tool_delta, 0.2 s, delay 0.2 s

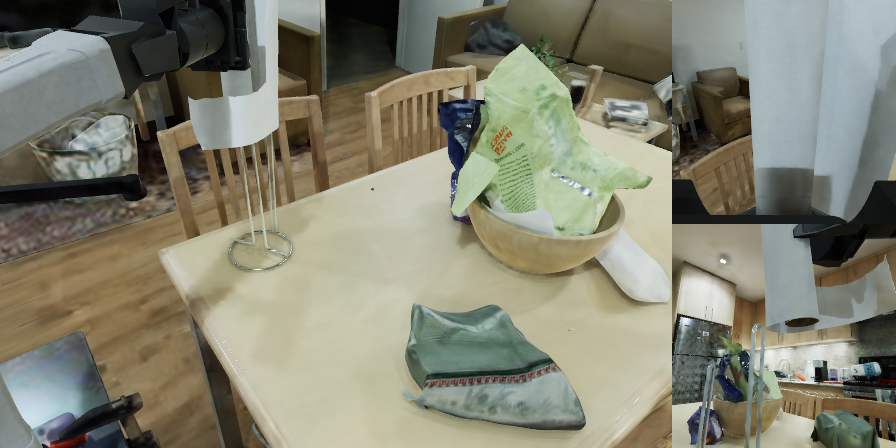R -151 201 693, 15 10 98, 99 -2 -15, 40. Camera 603, 0 59 81, 100 0 0

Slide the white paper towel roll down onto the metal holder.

R524493527494510503489
